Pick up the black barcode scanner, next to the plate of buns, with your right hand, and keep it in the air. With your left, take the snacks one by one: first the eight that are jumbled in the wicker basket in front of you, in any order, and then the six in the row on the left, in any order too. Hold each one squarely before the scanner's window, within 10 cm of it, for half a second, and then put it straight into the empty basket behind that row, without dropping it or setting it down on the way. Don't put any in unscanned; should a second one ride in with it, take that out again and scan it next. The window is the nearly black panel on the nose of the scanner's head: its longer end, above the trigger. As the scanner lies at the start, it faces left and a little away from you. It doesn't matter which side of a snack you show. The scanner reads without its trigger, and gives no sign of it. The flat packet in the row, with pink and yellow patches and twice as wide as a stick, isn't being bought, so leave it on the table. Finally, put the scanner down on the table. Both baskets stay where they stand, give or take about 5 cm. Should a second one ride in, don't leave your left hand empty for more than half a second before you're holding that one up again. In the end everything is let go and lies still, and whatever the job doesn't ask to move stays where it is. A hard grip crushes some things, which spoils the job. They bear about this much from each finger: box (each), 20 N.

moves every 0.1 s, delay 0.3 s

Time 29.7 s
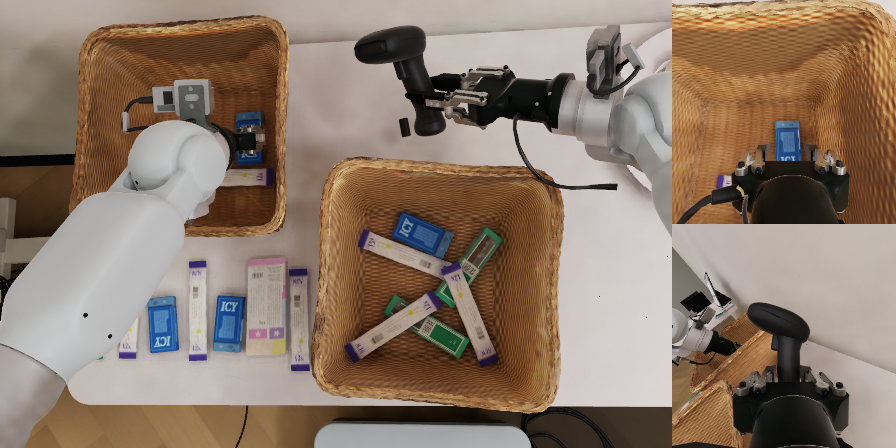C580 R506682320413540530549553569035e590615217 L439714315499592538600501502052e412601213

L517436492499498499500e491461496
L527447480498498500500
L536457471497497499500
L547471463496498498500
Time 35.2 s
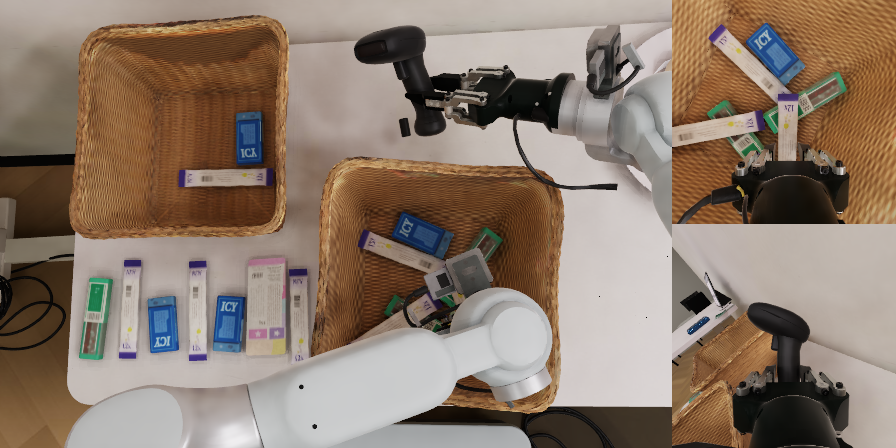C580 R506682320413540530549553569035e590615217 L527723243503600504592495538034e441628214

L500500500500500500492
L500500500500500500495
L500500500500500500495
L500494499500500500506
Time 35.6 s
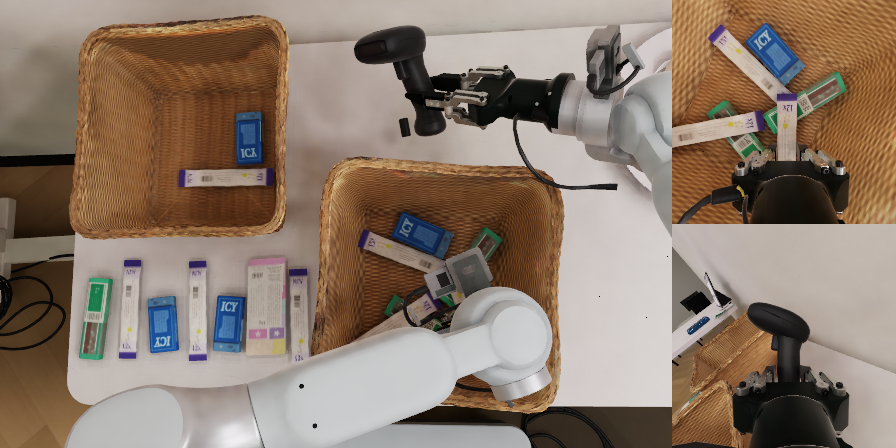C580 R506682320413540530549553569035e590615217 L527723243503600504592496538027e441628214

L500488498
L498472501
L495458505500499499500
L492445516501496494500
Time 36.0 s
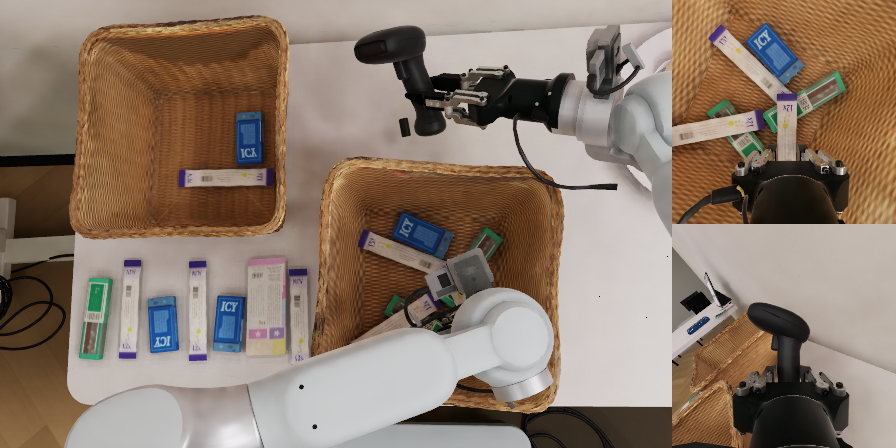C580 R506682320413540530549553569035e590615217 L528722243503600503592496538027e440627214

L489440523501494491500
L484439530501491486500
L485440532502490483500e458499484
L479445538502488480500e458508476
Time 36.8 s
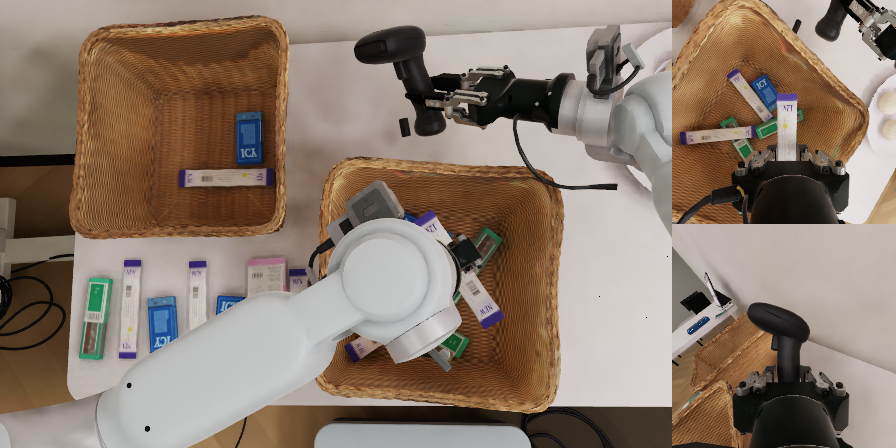C580 R506682320413540530549553569035e590615217 L519680260533594508578468554027e418621209

L465476551499484475500
L461481554499483476500
L462483554499485477500e522532487
L463487555499486479500e528524498
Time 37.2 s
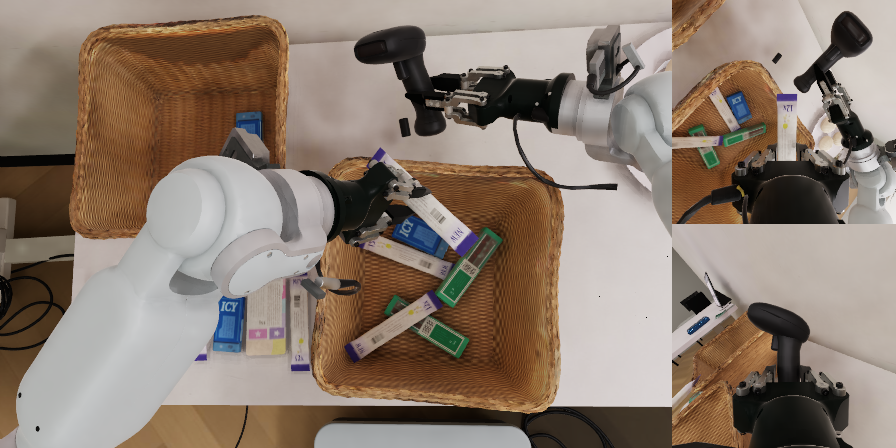C580 R506682320413540530549553569035e590615217 L507664280561577519550445567027e410630198

L463489556499487480500
L470493550499489484500
L477496545499491488500e526498518
L491498529500495492500e528501515
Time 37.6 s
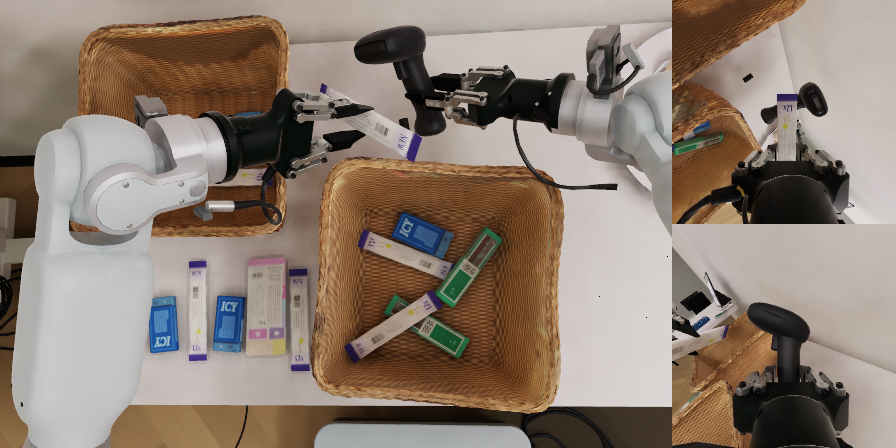C580 R506682320413540530549553569035e590615217 L493656303577555532516434573027e418640194

L499501516499497495500
L500501507
L500498503e506500503
L499498501e505501501
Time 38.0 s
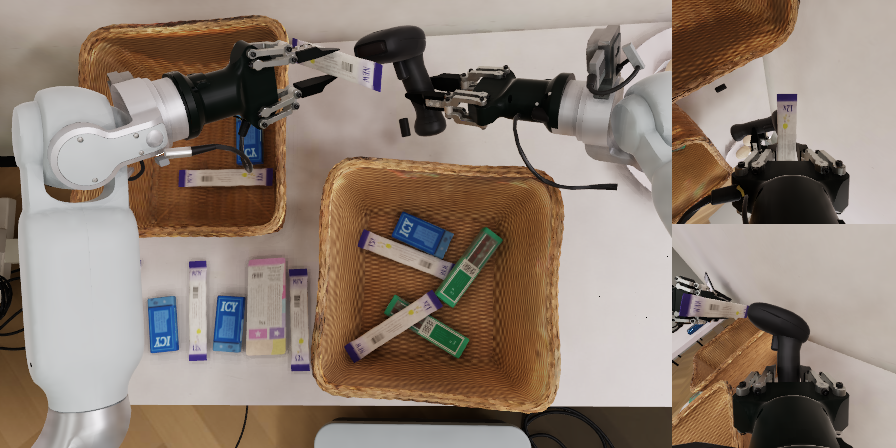C580 R506682320413540530549553569035e590615217 L486655317580544540499433574027e426641199

hold
hold
hold
hold
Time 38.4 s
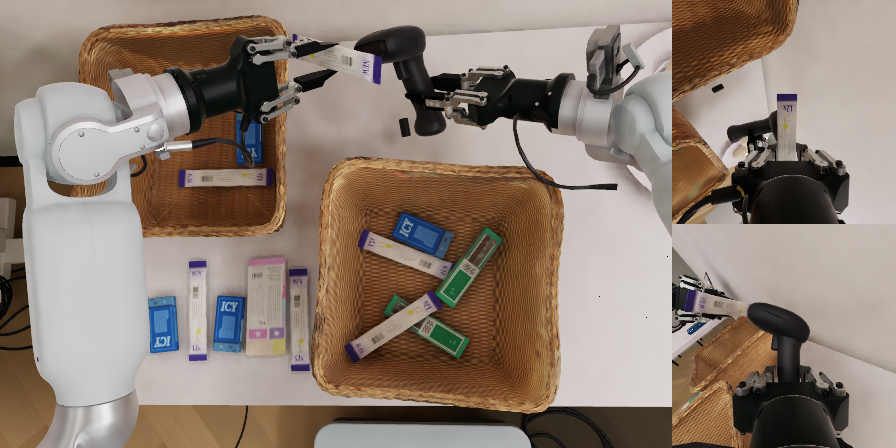C580 R506682320413540530549553569035e590615217 L486655319581543541497433575027e428641200

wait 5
L495500497
L489500494498500502500
L473503488495498506500
L462504483493496509500e493504492
L453512478490495512500e491503492
L452514476487495513500
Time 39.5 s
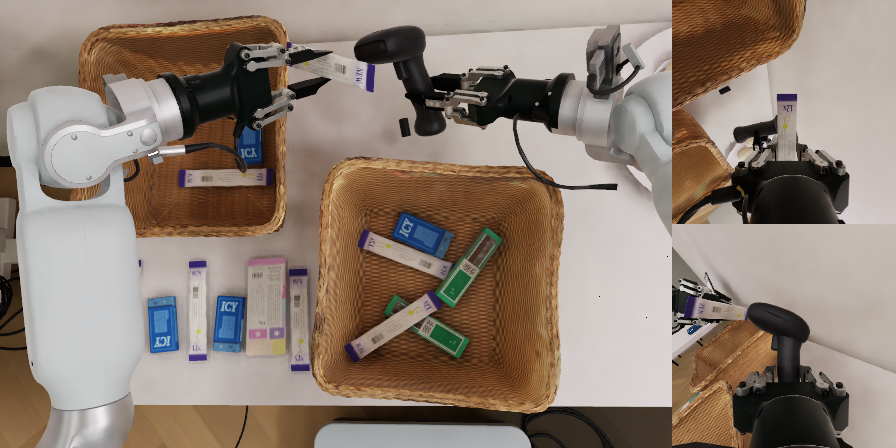C580 R506682320413540530549553569035e590615217 L482656317579546540499436577027e427641199

L447519476485494517500
L448520476485493518500
L452523477484494519500
L450530476483494521500
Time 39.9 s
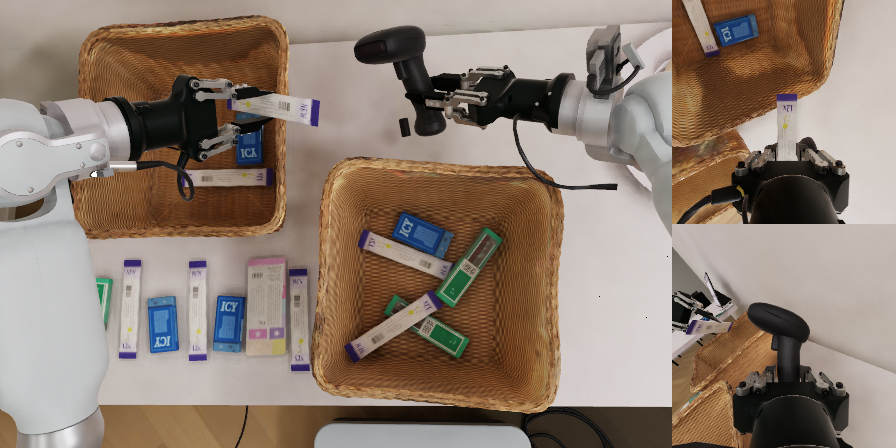C580 R506682320413540530549553569035e590615217 L463663307566567534504452587027e420640196

L457538479483494520500
L462544482483495519500
L474551487484495517500
L481555492486494516500
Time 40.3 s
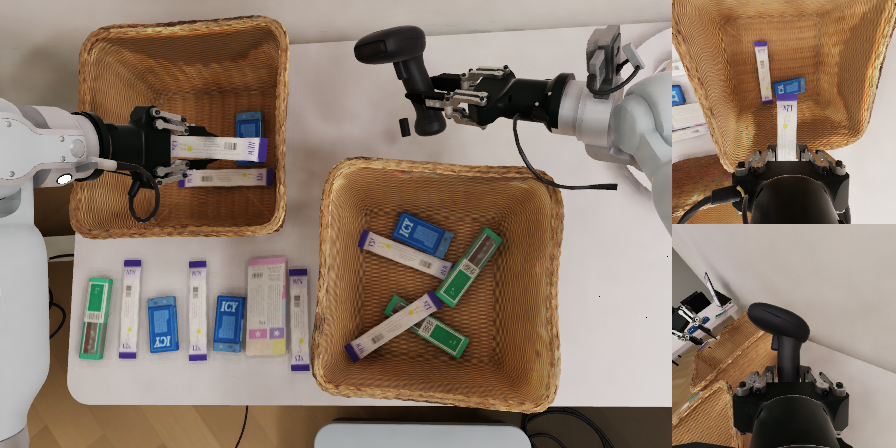C580 R506682320413540530549553569035e590615217 L445673299545586523505472596027e406630194

L493558495489496511500
L498557498492497508500
L497549500495498505500
L499542500497499502500
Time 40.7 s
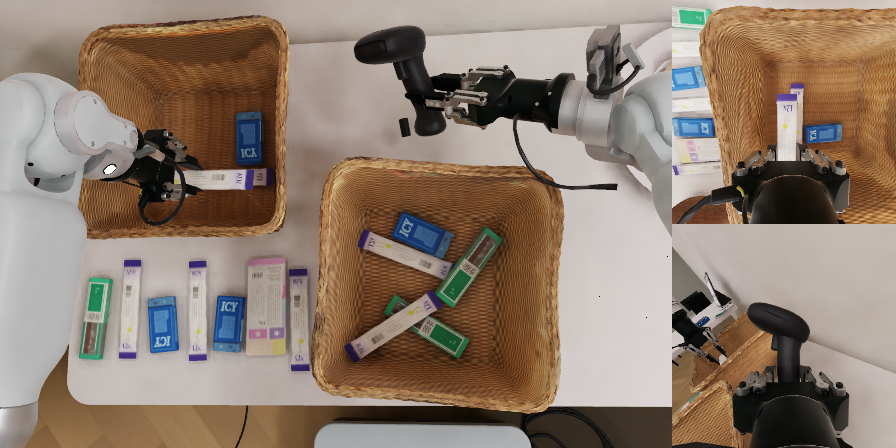C580 R506682320413540530549553569035e590615217 L433697293519598502501497600027e408624201

L497530501
L498521500
L499512501
L500507501
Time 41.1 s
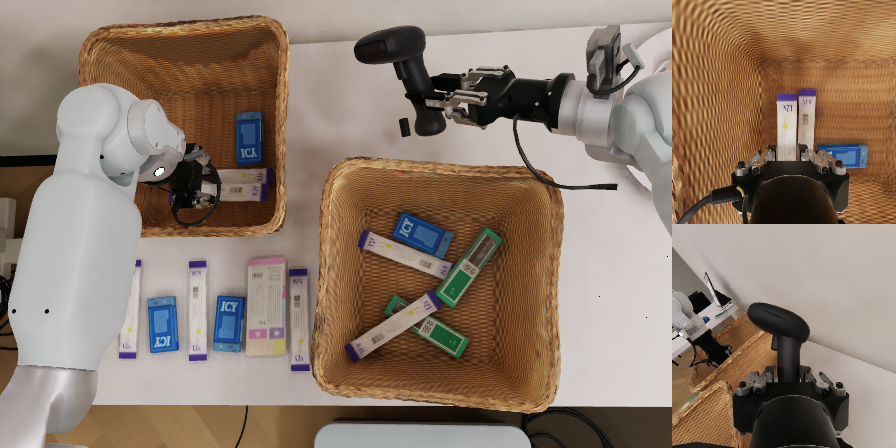C580 R506682320413540530549553569035e590615217 L433717292513599496499504600027e419626206

L500503501501500500514
L500501501501500500512
L500500501500500500508
hold
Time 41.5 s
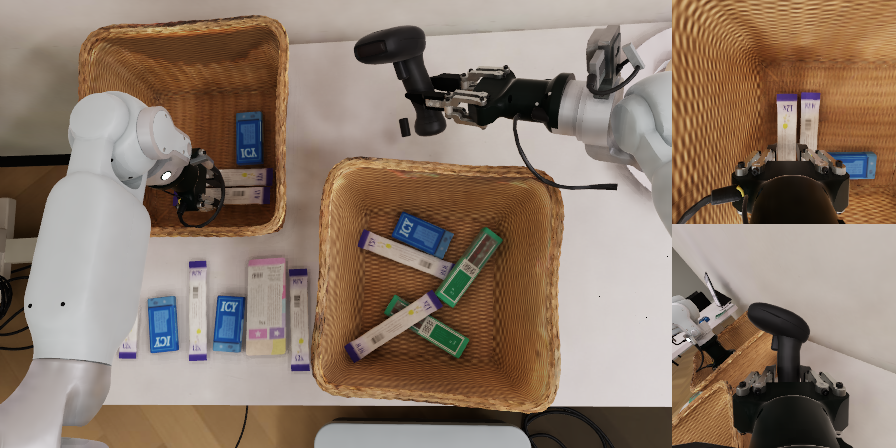C580 R506682320413540530549553569035e590615217 L433722292513599496499504600029e421627207

L500499502
L501498503
L501499502
Le502504499
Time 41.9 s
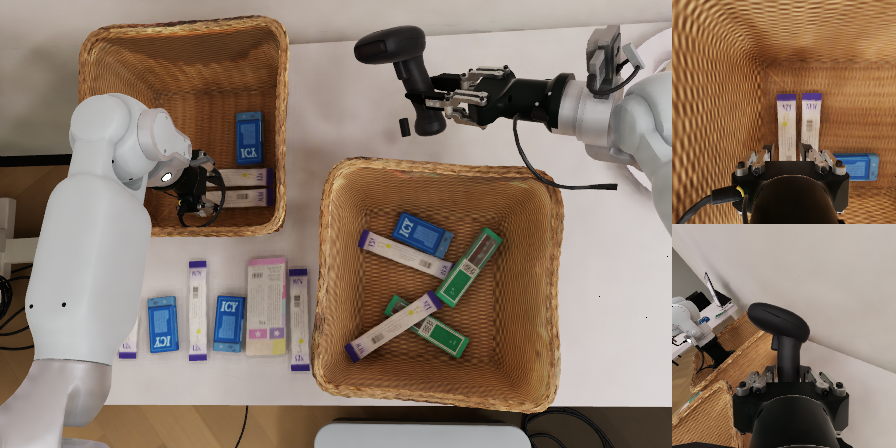C580 R506682320413540530549553569035e590615217 L433722292513599496499505600039e422627207

hold
L503501498
L500501498
L498501499
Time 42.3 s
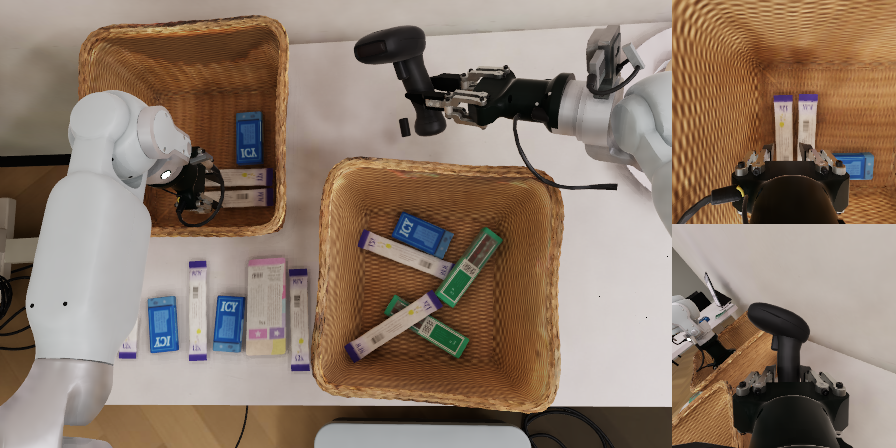C580 R506682320413540530549553569035e590615217 L432722293512599497499504600039e422627207

hold
hold
hold
hold
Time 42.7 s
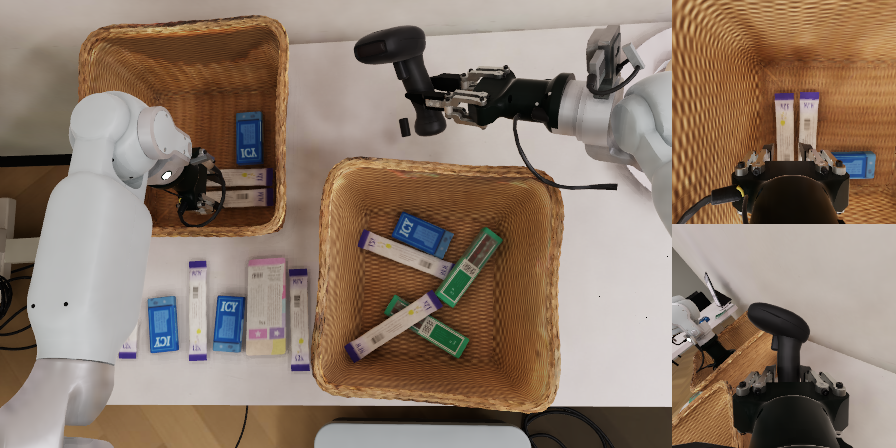C580 R506682320413540530549553569035e590615217 L433722293513599496499504600039e422628207

L500492500
L500484500501500500500
L499464502504500501510
L499450501505501500510
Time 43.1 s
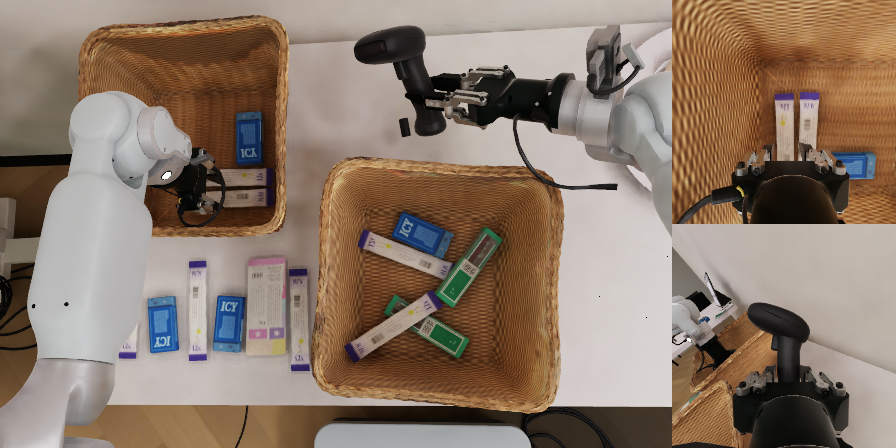C580 R506682320413540530549553569035e590615217 L433722293513599496499504600039e422628207

L502437504508506500507
L503432504511510501500
L511433501512517503500
L515435498512522505500
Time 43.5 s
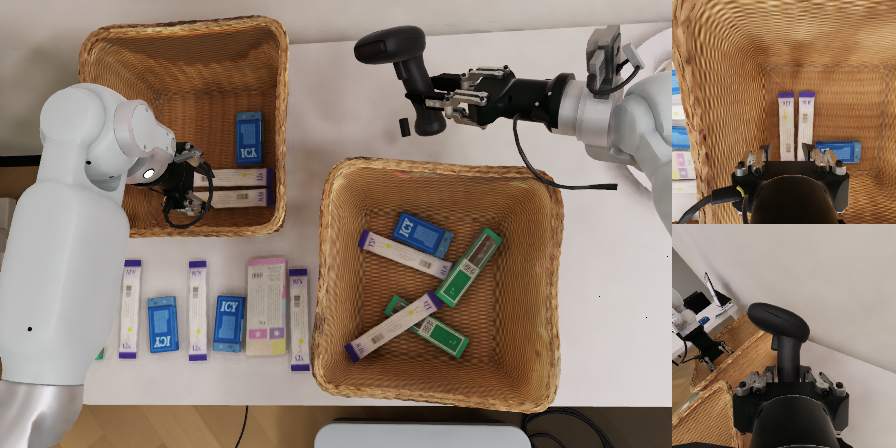C580 R506682320413540530549553569035e590615217 L432706292512599500500500600047e413626202

L532445493511525506500
L541455487509527507500
L553470483507529507500
L554479483507529507500
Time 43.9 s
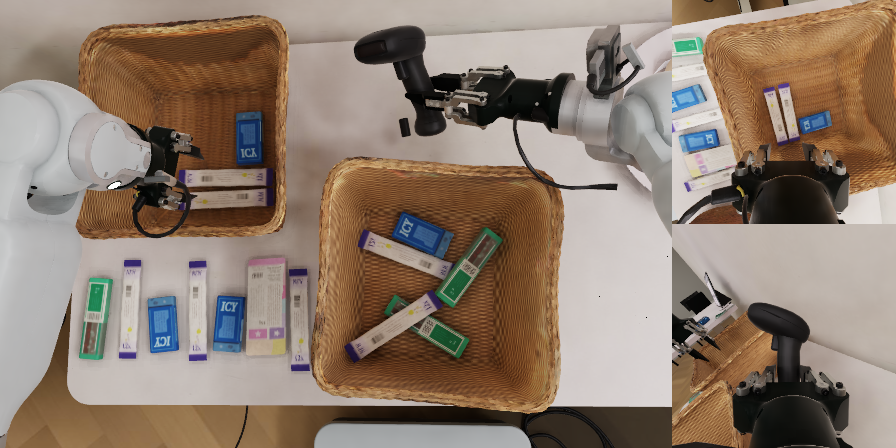C580 R506682320413540530549553569035e590615217 L436683291511599511520487597048e400618197

L555490481506529507500
L555495481505529507500
L554499482504529506500
L553501483504529506500
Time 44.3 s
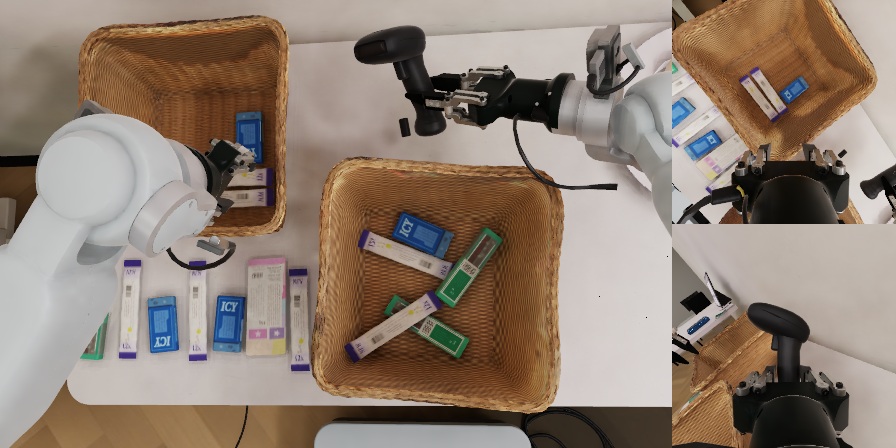C580 R506682320413540530549553569035e590615217 L454670284507598519558481579048e397611198

L553506483504529505500e513491515
L553509482504529505500e514488516
L548514482504529506500
L550518482504529505500
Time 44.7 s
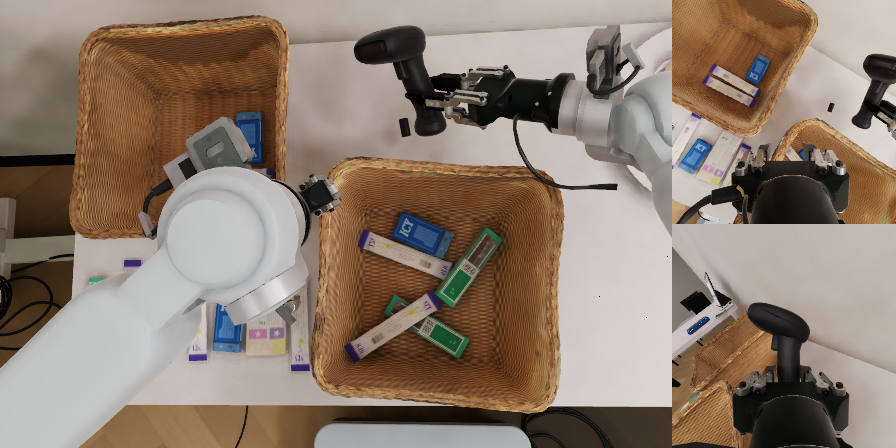C580 R506682320413540530549553569035e590615217 L478671276507597522589484542048e404611204

L548527482503529504500
L546535481503529504500e519496513
L541545481502527504500e519496513
L536547484503527504500
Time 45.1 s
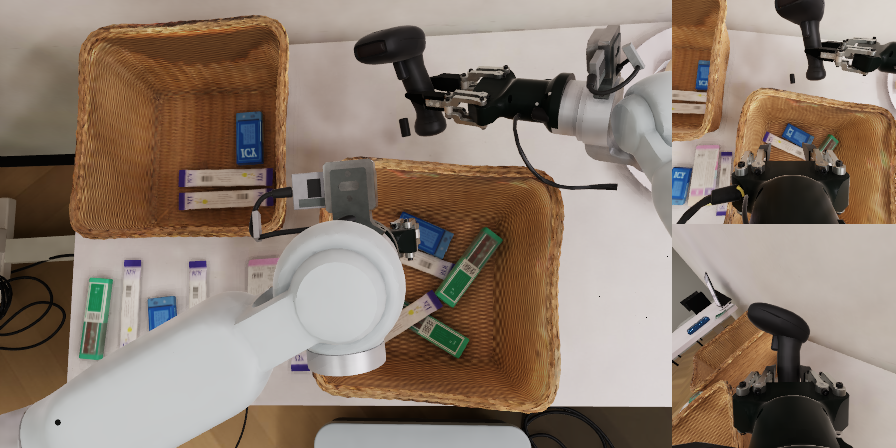C580 R506682320413540530549553569035e590615217 L498677269510596525600490500048e411610210

L533552486503525503500
L531557485502523503500e525510508
L522554488501518503500e523502509
L513546496502514503500
